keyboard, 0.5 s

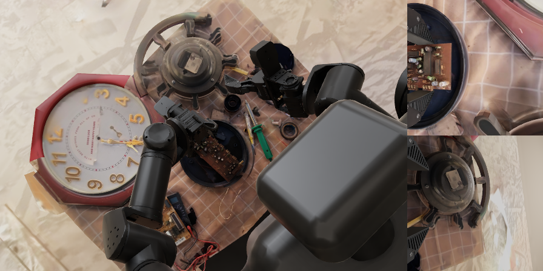R 98 998 349, -45 75 48, 77 5 63, 85. L 1 1161 164, 19 97 -17, 68 -1 73, 72. Camera 1185, 0 99 16, 100 0 0

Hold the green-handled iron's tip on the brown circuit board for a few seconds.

R> d27 f31 s51 k5 e5 l4 x11 L> f4 w1 x27
